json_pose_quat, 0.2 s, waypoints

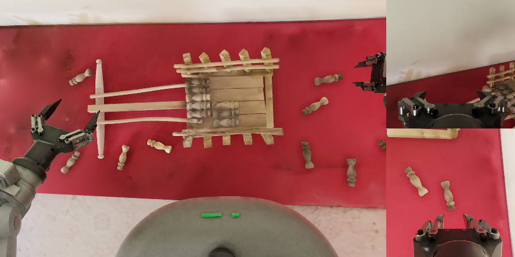R 534 -345 88, 24 18 -96, 97 -6 23, 37. L 423 329 254, 80 -23 -56, -28 -96 0, 97. Camera 301 -5 903, 11 11 -99, 1 -99 -11
{"right": {"position": [0.534, -0.345, 0.088], "rotation": [0.019, 0.713, 0.685, 0.148], "gripper": 0.037}, "left": {"position": [0.423, 0.329, 0.254], "rotation": [0.066, 0.874, -0.126, 0.465], "gripper": 0.097}}

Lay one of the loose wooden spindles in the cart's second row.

{"right": {"position": [0.539, -0.345, 0.073], "rotation": [0.007, 0.685, 0.717, 0.124]}}
